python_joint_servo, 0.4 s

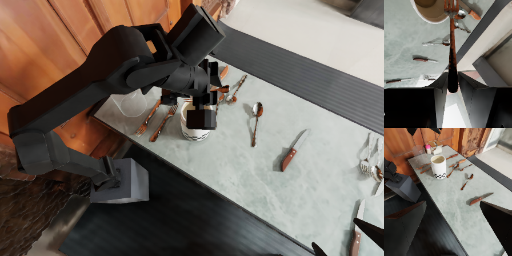R joints 1 59 84 -65 0 0, 153 -158 337, 44 63 -64, 82 -58 -1, 86. L joints 18 88 105 -66 0 -147, 317 156 322, 54 -37 -75, 81 45 36, 13. Camera 68 81 710, 32 19 -93, 51 -86 0
right.servo_j([0.014, 1.033, 1.470, -1.136, -0.008, 0.000])
right.gripper.move(0.086)
left.servo_j([0.316, 1.532, 1.835, -1.158, -0.005, -2.560])
left.gripper.move(0.013)

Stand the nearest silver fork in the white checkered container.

left.servo_j([0.419, 1.451, 1.740, -1.050, 0.098, -2.665])
left.gripper.move(0.000)
